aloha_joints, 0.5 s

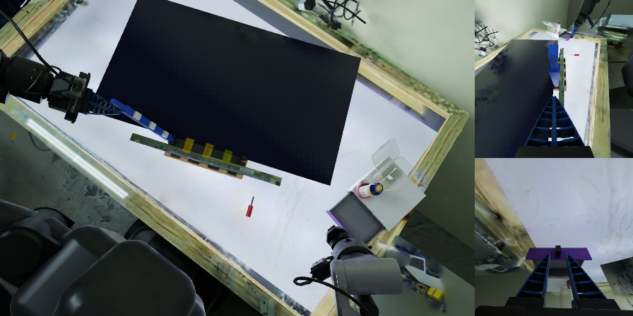R joints -102 -98 98 -113 91 -63 -36, 410 -360 53, 30 -7 -95, 23 97 0, 29. L joints 76 92 69 -102 -12 -69 4, 298 328 179, 37 -78 -50, -91 -42 -1, 0. Camera 249 -66 927, 18 9 -98, 60 -80 4
[1.330, 1.614, 1.205, -1.780, -0.211, -1.198, 0.066, 0.00, -1.780, -1.709, 1.713, -1.972, 1.594, -1.099, -0.626, 0.29]

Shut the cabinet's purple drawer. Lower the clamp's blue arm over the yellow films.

[1.315, 1.629, 1.300, -1.877, -0.246, -1.118, -0.078, 0.00, -1.732, -1.578, 1.730, -1.770, 1.568, -1.036, -0.705, 0.29]
